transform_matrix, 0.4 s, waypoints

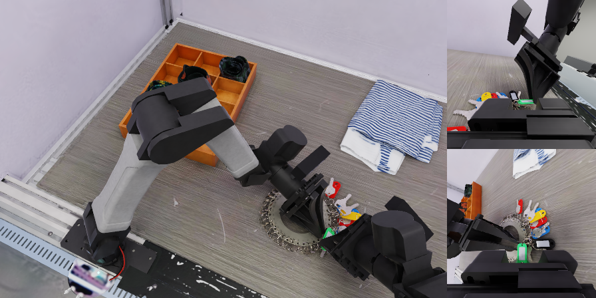R 175 -108 44, 55 43 -71, -11 -81 -58, 18. L 211 -88 20, -39 -90 -18, -91 34 23, 12. Camera -126 -3 719, 53 22 -82, 40 -92 1
right matrix: 0.825 -0.110 0.555 0.175 -0.398 -0.810 0.431 -0.108 0.402 -0.576 -0.712 0.044; gripper: 0.018
left matrix: 0.150 -0.910 -0.387 0.211 -0.253 0.343 -0.904 -0.088 0.956 0.233 -0.179 0.020; gripper: 0.012

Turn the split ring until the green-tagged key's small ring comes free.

right matrix: 0.832 -0.120 0.541 0.170 -0.388 -0.824 0.413 -0.115 0.397 -0.554 -0.732 0.034; gripper: 0.000
left matrix: 0.107 -0.923 -0.370 0.218 -0.217 0.342 -0.914 -0.094 0.970 0.178 -0.164 0.033
